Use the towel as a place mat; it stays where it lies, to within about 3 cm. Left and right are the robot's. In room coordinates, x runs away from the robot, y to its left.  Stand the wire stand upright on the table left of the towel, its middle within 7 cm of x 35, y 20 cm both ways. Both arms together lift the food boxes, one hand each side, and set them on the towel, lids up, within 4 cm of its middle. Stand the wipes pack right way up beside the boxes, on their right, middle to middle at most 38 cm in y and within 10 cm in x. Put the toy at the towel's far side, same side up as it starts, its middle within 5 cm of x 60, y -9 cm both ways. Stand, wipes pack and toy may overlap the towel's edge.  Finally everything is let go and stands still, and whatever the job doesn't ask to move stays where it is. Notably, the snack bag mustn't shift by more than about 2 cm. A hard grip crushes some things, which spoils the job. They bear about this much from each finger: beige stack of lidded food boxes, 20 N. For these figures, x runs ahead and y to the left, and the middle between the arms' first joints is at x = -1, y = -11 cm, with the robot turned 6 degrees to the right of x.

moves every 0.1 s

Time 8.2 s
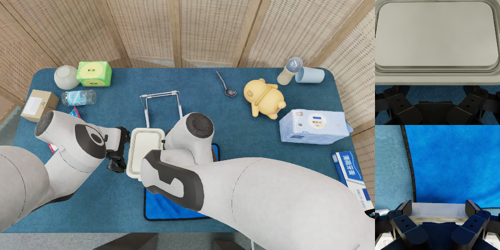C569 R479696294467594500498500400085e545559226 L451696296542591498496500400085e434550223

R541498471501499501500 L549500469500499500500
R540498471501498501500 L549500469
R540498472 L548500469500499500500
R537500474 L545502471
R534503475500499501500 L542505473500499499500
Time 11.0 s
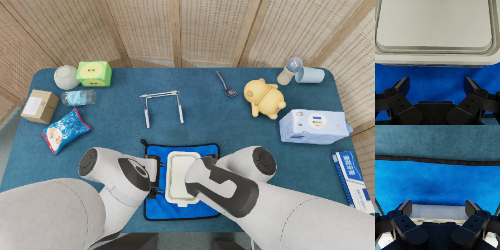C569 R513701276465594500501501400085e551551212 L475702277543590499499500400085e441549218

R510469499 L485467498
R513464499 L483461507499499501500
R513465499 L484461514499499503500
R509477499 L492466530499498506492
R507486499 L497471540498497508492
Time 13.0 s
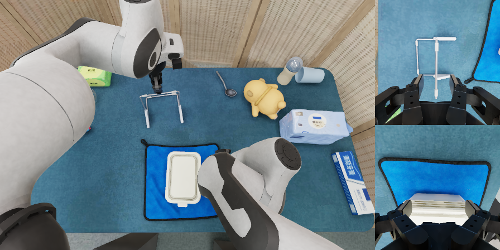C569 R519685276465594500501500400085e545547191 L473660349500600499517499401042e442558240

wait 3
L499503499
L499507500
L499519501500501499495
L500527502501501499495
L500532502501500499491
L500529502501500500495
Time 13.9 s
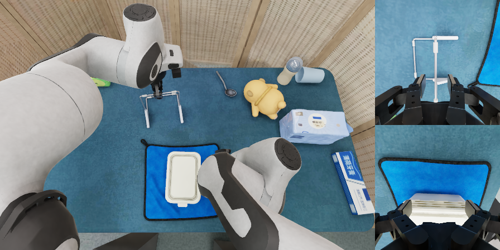C569 R519685276465594500501500400085e545547191 L473672349500600499516499401034e443560243

L500519502
L500512501
L500504501500500499468
L500501501500500500468
L500501501500500500471
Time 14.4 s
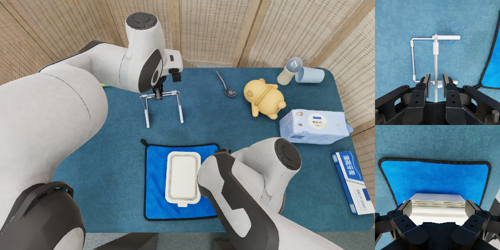C569 R519685276465594500501500400085e545547191 L473676349500600499515499401016e443562245

L500500501500500500480
L500501501500500500489
L500500501500500500495
L500496501500500500495
L500491500500500500495
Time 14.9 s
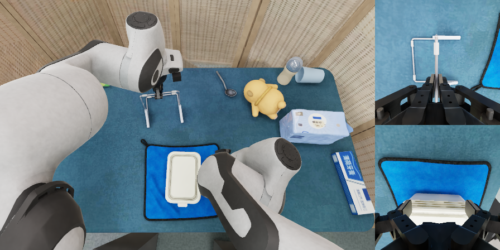C569 R519685276465594500501500400085e545547191 L473675350500600500515500401005e443562245

L500484499
L500479499
L500482499
L500487499
L501495499
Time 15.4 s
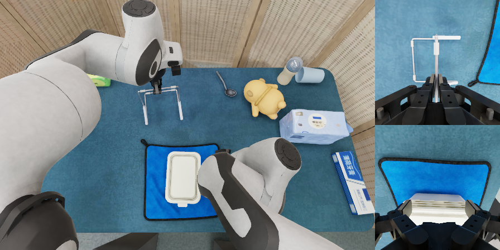C569 R519685276465594500501500400085e545547191 L473668350500600500515500401005e442560242

L501498499
hold
hold
L496499494
L492499488
L481499474500502499495
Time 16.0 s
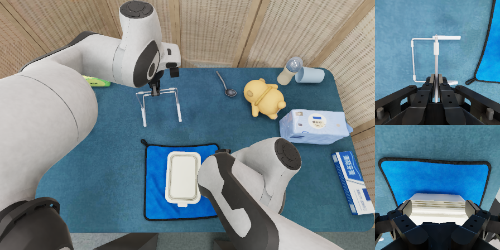C569 R519685276465594500501500400085e545547191 L471668346500600499515499401005e441558239

L473500465501503499495
L465501454501503499495
L462501450501504500495
L461500447501504500495
L461500448501504499495
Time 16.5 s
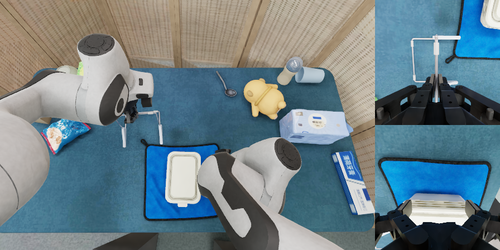C569 R519685276465594500501500400085e545547191 L452668322500600499508499400005e435549219

L461500448501504499495
L462501449500503500495
L462501449500503500495
L461501449501504500495
L461501450501504500495
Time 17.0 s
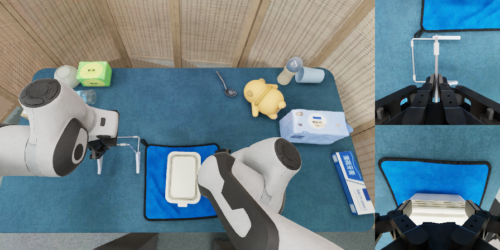C569 R519685276465594500501500400085e545547191 L432668296500600499502499400005e430546194

L462502450501504500495
L470507460501503500495
L475512468
L487516483500502500495
L494517493
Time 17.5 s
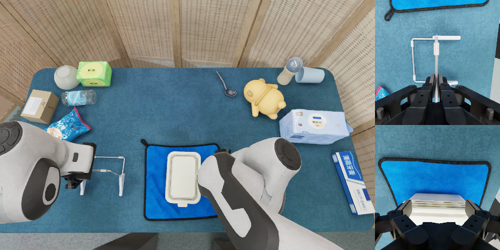C569 R519685276465594500501500400085e545547191 L420673279501600499498499400005e429549178

L499511500
L499507501
L500501500501500501533
L500500500501500501533
L500500499500500500532
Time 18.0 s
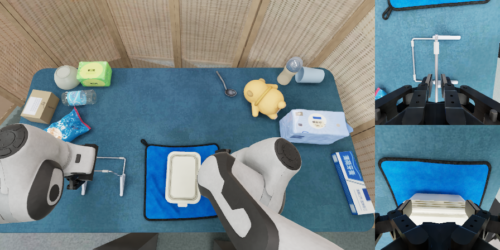C569 R519685276465594500501500400085e545547191 L419676279500600500498500400019e429548181

L500501499500500500523
L500501500500500500515
L500500500500500500506
hold
hold
R504500504501497499500 L500495500
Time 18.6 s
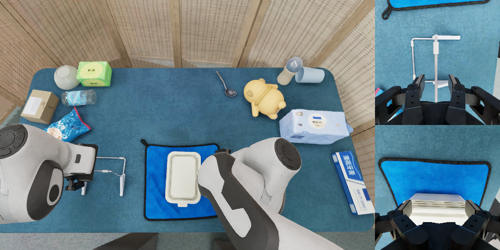C569 R519685276466594500502501400085e545547192 L419676279500600500498500400038e429548179

R507500509502496498500 L500489500
R515500520505492496489 L500472500
R521501527507488494489 L500460499
R529500535509484492479 L502449498
R532500540510482490487 L505446498
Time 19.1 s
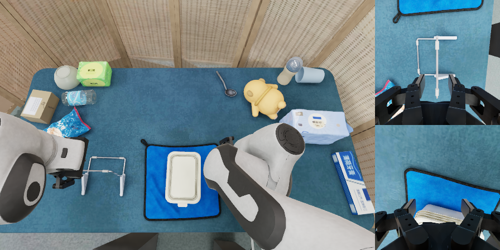C569 R529685288475597505524511404068e549548199 L420658279500600500498500400038e429552168

R534500542510482489476 L511453498
R533501541510481489485 L515460497
R533500541510481489482 L515477497
R534500542509481489489 L512486497
R533500542507481488500 L506496498
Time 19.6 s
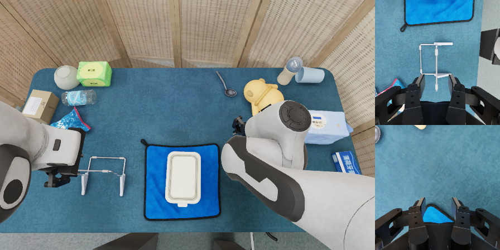C569 R547685310492598517559519422043e558551211 L426643278500600500497500400038e429555160

R533500542506481487500 L503498499
R533499542506481487500
R531499542507482487500
R528499537506484488500
R524500532505486490500
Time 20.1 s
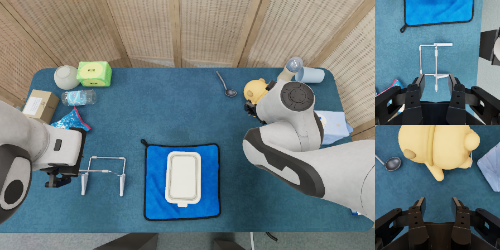C569 R564685330507596528584509447043e566556223 L426643278500600500498500400038e429556160

R514499521503491494500
R509499514502494496500
R502499505501497498500
R500499502
hold
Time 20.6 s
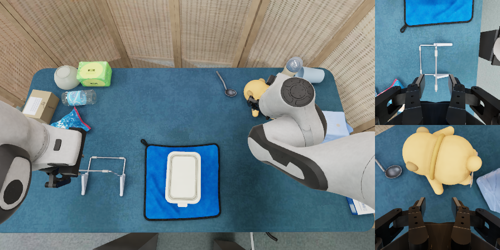C569 R567685335510595530588506454043e567558226 L426643278500600500498500400038e429556160

hold
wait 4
R500503501
R500507503
R502518507
R503526511
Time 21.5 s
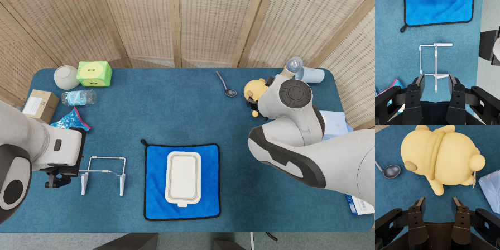C569 R568689336509595530588506454043e568561229 L426643278500600500498500400038e429556160

R504534513
R504536515
R504533514
R504529513
R503518509
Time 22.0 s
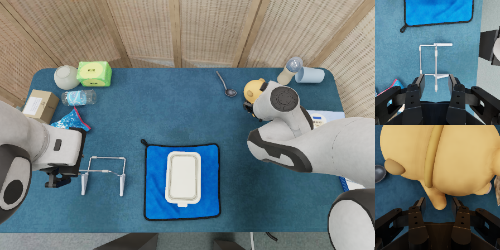C569 R569706342509595530589506454043e570571241 L426643278500600500498500400038e429556160

R502511506
R501503503501501500460
R501501502501501500460
R500501501500500500461
R501501500500500500470
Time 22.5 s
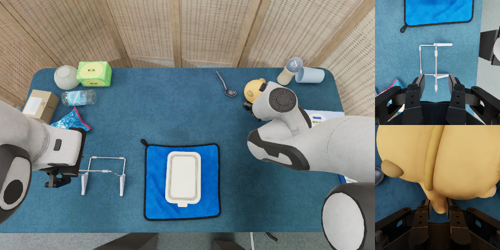C569 R570707343509595531588507453023e569573243 L426643278500600500498500400038e429556160

R501501500500500500476
R501501500500500500477
R501496500500500500478
R501492500
R500482500
R499476500
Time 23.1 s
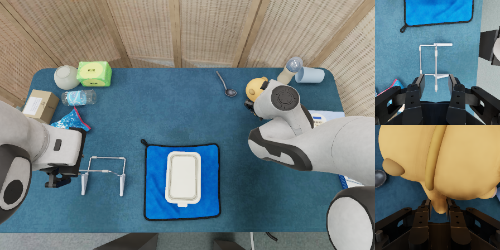C569 R570703343509594531588507453022e570571241 L426643278500600500498500400038e429556160

R499478499
R499485499
R499494499
R499498499
hold
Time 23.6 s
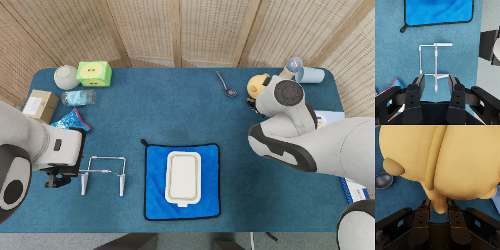C569 R570699343509595531588507453022e570568238 L426643278500600500498500400038e429556160

hold
R500498501
R500498501
R500498501
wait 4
R493498497
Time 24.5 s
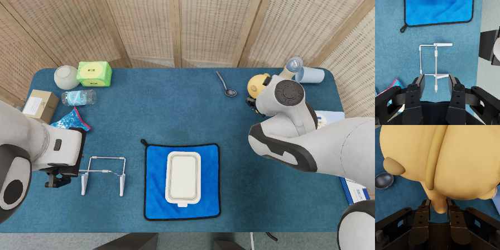C569 R570698343509595531588507453022e569567237 L426643278500600500498500400038e429556160

R487496494
R471490485
R461486480
R449484475500499500490
R445485476500498500490
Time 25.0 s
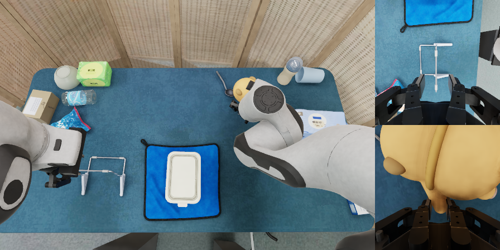C569 R550692335508595531589507455022e562562232 L426643278500600500498500400038e429556160

R441491480500495500490
R439495484500492499490
R438500488500490500490
R438501489499489500490
R438504492500488500490
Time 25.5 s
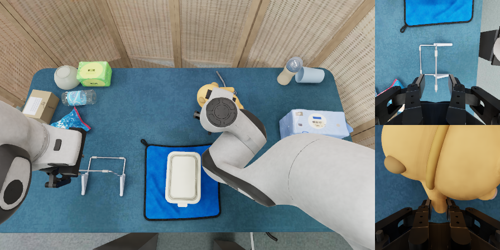C569 R517690326502595532596507472021e552560229 L426643278500600500498500400038e429556160

R437508494500488500490
R439516496500488500490
R442520498500488500490
R452525501501491500490
R461528502501493500490
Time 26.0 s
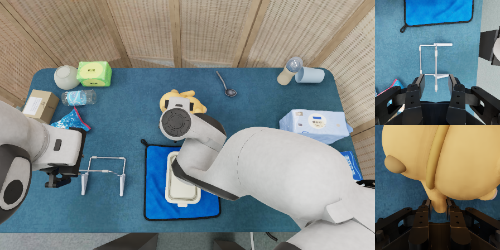C569 R488699324496595531599507492021e544567237 L426643278500600500498500400038e429556160

R480526502501496500490
R491522503
R499512503
R498507501
R499502501501500500522
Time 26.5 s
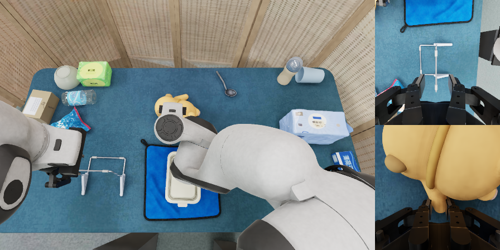C569 R484707324495595532600507495021e540572242 L426643278500600500498500400038e429556160

R500502501501500499522
R500502501500500500522
R499501500500500500514
R500501500500500500505
hold
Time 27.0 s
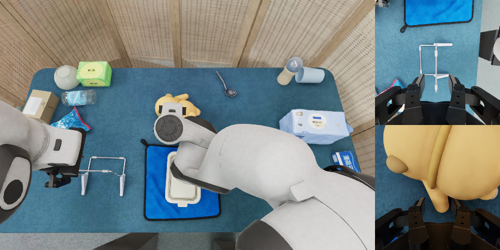C569 R484707324495595532600507495043e539572242 L426643278500600500498500400038e429556160

hold
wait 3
R500495498
R500490496
R501474491
R503463486
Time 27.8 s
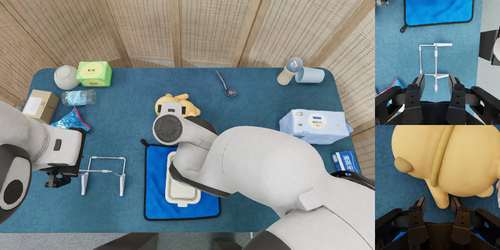C569 R484701322495594533600507495042e541568238 L426643278500600500498500400038e429556160

R508454483
R512454482498500500500
R525463488496499500510
R537471495494499499510
R551484503493500500520
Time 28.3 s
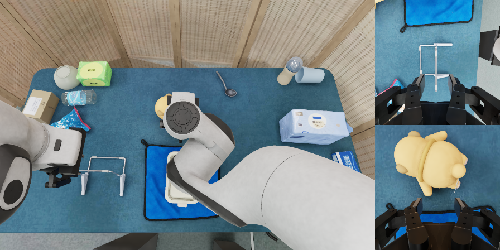C569 R496681318496596528600506494053e549556223 L426643278500600500498500400038e429556160

R557489506492500500513
R560492507491499500524
R560491507491499500516
R558492508492499500520
R559495509492499500513
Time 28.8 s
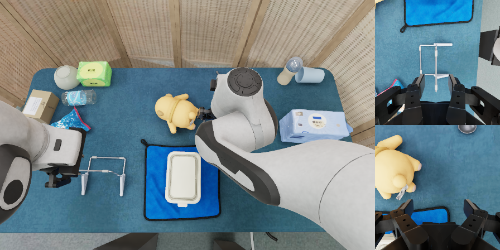C569 R528677323497599514600504494083e557554220 L426643278500600500498500400038e429556160

R559498509491499500505
R559499510491499501500
R559499511492499501500
R559500510492499501500
R558500510491499500500
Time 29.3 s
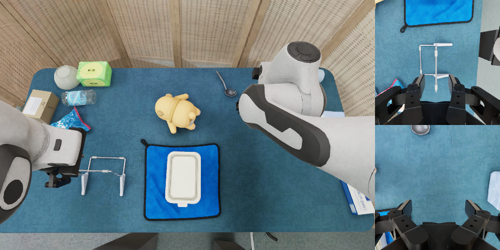C569 R561677328497600499600503494085e567558225 L426643278500600500498500400038e429556160

R558500511491499500500
R560499512492500500500
R560499511492500500500
R560499511492499500500
R558499511491499500500
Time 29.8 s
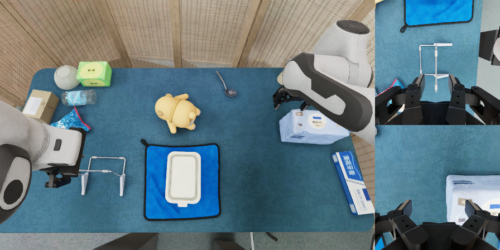C569 R593677334498599485600501493085e578568235 L426643278500600500498500400038e429556160

R559499512491499500500
R560499512492499501500
R553498511493499501500
R547498509493499501500
R529498507495499500500
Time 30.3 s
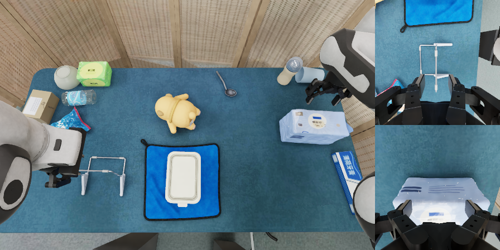C569 R621677338498596472600500494085e587584246 L426643278500600500498500400038e429556160

R517498506
R505498502
R501498500
hold
hold
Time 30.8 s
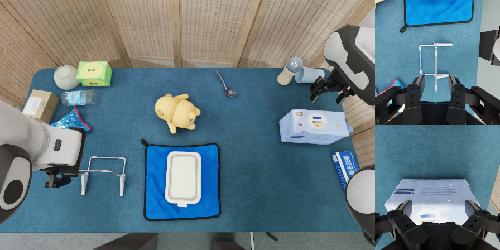C569 R624677340498596471600500494085e588588248 L426643278500600500498500400038e429556160

hold
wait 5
L503499500500500497500
L506498500500500495500
L515494499500500488500
L522491499499500483500
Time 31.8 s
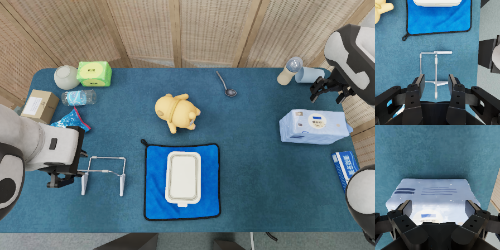C569 R624676340498596471600500494085e588588248 L431641278512599500498500400038e427556160

L529488499499501477500
L531487500499501474500
L533486500499500473500
L532486500499500473500
L529488500500500477500
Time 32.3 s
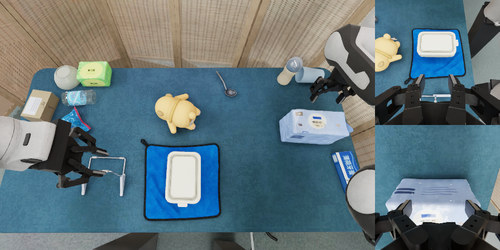C569 R624676340498596471600501494085e588588248 L447634277556583498498499400038e418557160

L524490501500500480500
L516494500500500487500
L510496501500501491500
L503499501500500497500
hold
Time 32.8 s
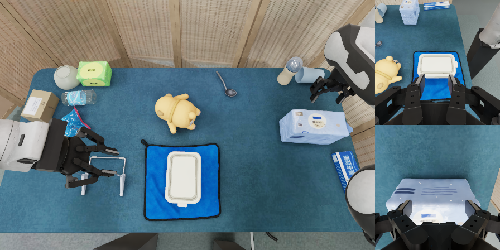C569 R624676340498596471600501494085e588588248 L454631277570572498498500400038e414557162

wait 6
R500504500
R500508500
R501520500
R501530501
R501539501499500500500
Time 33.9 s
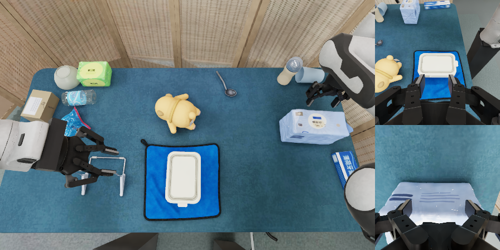C569 R624686339497596471600501494085e589590249 L453631278569572498498500400038e414557162

R501541501
R502535501499499499500
R502530501
R501518498
R501510495
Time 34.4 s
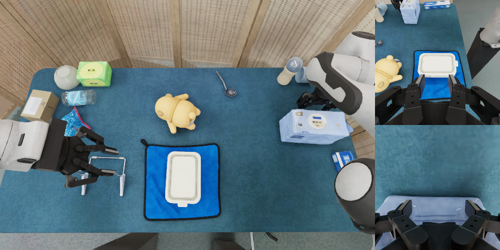C569 R624701338498595469600501495085e590596251 L453631278569572498498500400038e414557162

R502502487500505499500
R503500481500508499500
R503500475501512500500
R503501473500515500500
R501501470500517500500
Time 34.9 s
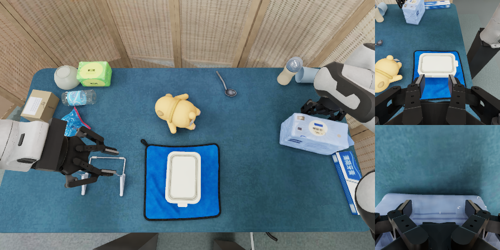C569 R625701327492595471597500475085e592587245 L453631278569572498498500400038e414557162

R500500469500518500500
R497500468501519500500
R496500467500519500500
R493501468500520500500
R490501469500520500500
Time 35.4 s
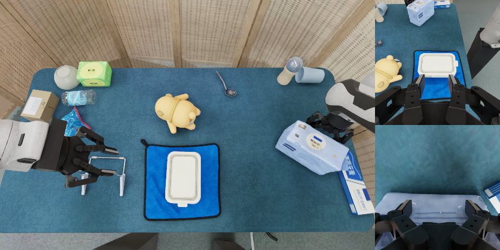C569 R623701311482595475581500442085e592576236 L453631278569572498498500400038e414557162

R488500469501519500500
R486500470500519500500
R484500471500520500500
R482501473500519500500
R480500474501519499500
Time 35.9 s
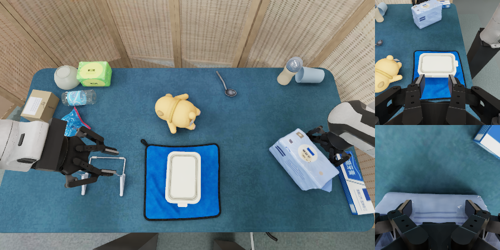C569 R615701296474595483555500417085e587565226 L453631278569572498498500400038e414557162

R478500475500520499500
R476500478500520500500
R475500479501519500500
R474500483501518500500
R471500484500517500500
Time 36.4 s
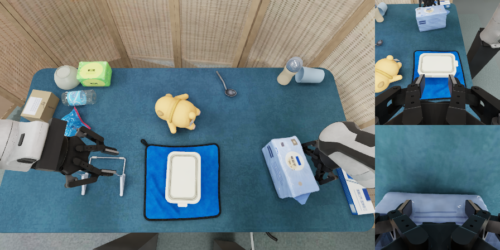C569 R602701285470595493523500403085e580557218 L453631278569572498498500400038e414557162

R469500489500511500500
R469500492501507499500
R470499495500504500500
R474499497
R484500500
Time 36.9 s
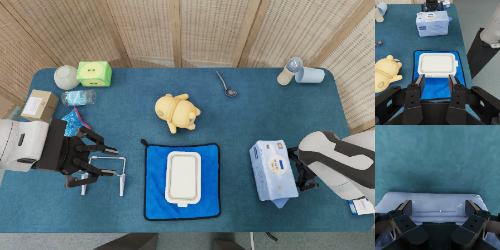C569 R588701281470595496514500401085e573554214 L453631278569572498498500400038e414557162

R490500500
R496500500
R498499501
hold
hold
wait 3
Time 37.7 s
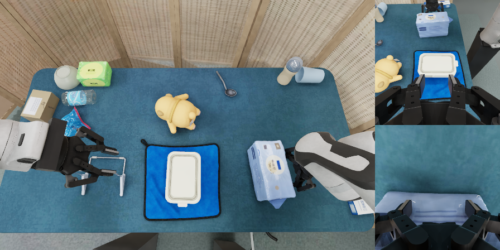C569 R586701281470595496513500401085e572553214 L453631278569572498498500400038e414557162

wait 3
R503500500
R505500501
R509491501
R511482501
R511464500
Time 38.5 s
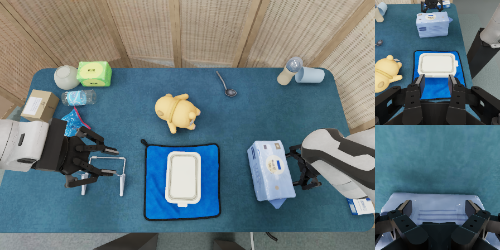C569 R590695282470595496513500401085e571552211 L453631278569572498498500400038e414557162

R508453499
R505444499
R505443499
R505449498
R505456498
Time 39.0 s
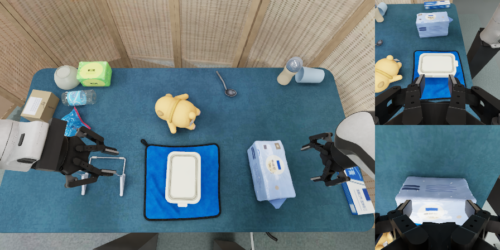C569 R592668282470595497513501401085e560547196 L453631278569572498498500400038e414557162

R503473498
R503483499
R502495498
R502499499
R501501499
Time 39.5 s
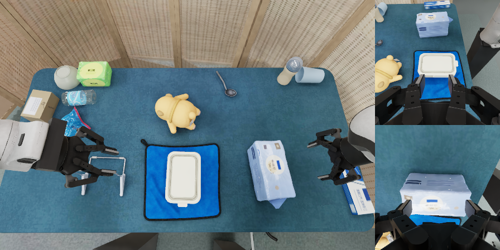C569 R592661282469595496513500401085e558547193 L453631278569572498498500400038e414557162

R501501499
R501501499
R501501499
hold
hold
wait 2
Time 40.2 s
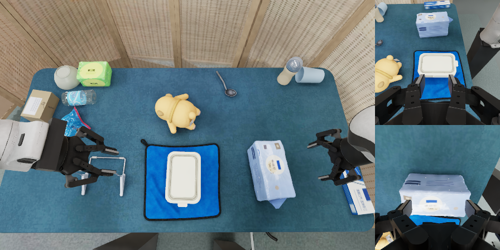C569 R592661282470595496513500401085e558547193 L453631278569572498498500400038e414557162

hold
hold
hold
hold
hold
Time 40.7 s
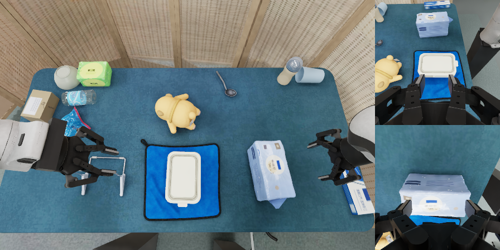C569 R593661282470595496513500401085e558547193 L453631278569572498498500400038e414557162

hold
hold
hold
hold
